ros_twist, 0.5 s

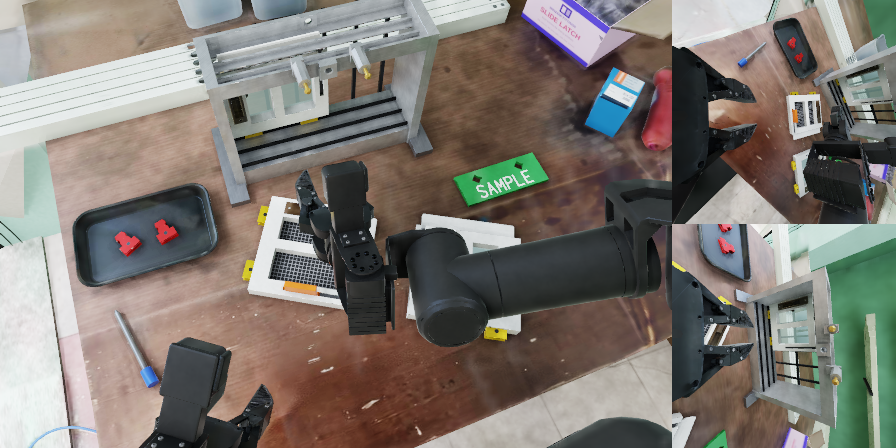R 551 -73 112, 90 -7 -43, -10 -99 -5, 32. L 293 120 134, 47 -33 -82, -57 -82 0, 43. Camera 155 50 783, 42 -15 -89, -34 -94 0

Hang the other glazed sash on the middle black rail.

right_twist: {linear: {x: -0.105, y: -0.086, z: -0.027}, angular: {x: 0.19, y: 0.69, z: -0.17}}
right_gripper: {position: 0.032}
left_twist: {linear: {x: 0.000, y: 0.000, z: 0.000}, angular: {x: 0.00, y: 0.00, z: 0.00}}
left_gripper: {position: 0.044}
